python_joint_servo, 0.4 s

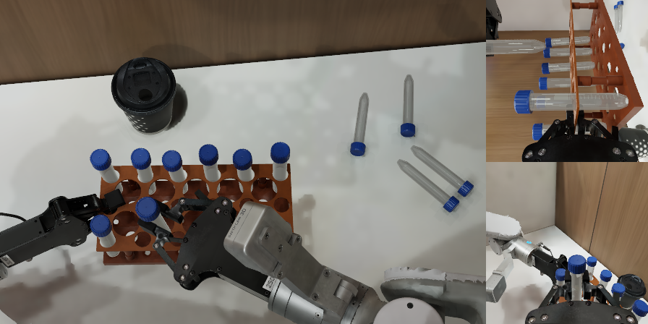R joints 95 41 -105 -116 86 -3 -19, 462 92 304, 56 82 -12, 83 -55 9, 13. L joints -69 57 92 -74 30 -49 31, 527 150 199, 35 -94 0, 0 1 -100, 4. Camera 208 35 970, 42 -4 -91, -10 -100 0
right.servo_j([1.666, 0.724, -1.829, -2.032, 1.500, -0.053, -0.335])
right.gripper.move(0.013)
left.servo_j([-1.204, 1.001, 1.597, -1.284, 0.530, -0.853, 0.537])
left.gripper.move(0.004)

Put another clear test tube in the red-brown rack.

right.servo_j([1.580, 0.661, -1.794, -2.006, 1.489, -0.093, -0.438])
right.gripper.move(0.000)
left.gripper.move(0.000)
